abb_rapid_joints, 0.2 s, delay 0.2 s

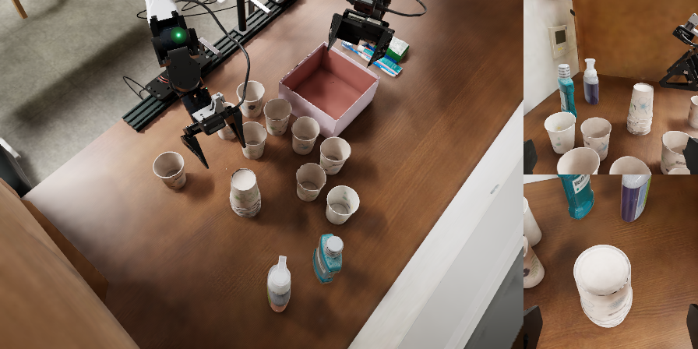R joints -29 71 39 -4 -11 -9, 339 -404 176, 77 -22 -60, -27 -96 1, 86. L joints -23 111 62 47 53 1, 406 -70 250, 25 -97 -1, -97 -25 2, 92. Camera 665 -661 871, -30 35 -89, 76 65 0
T_ROB_R: MoveAbsJ [-28.9,71.3,39.2,-3.8,-10.7,-8.5], vmax, fine, tool0;
T_ROB_R: g_MoveTo 85.9;
T_ROB_L: MoveAbsJ [-23.1,111.0,62.4,46.8,52.9,0.7], vmax, fine, tool0;
T_ROB_L: g_MoveTo 91.5;

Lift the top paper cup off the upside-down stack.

T_ROB_R: MoveAbsJ [-28.4,71.2,39.1,-3.0,-11.7,-8.7], vmax, fine, tool0;
T_ROB_R: g_MoveTo 86.3;
T_ROB_L: g_MoveTo 92.0;
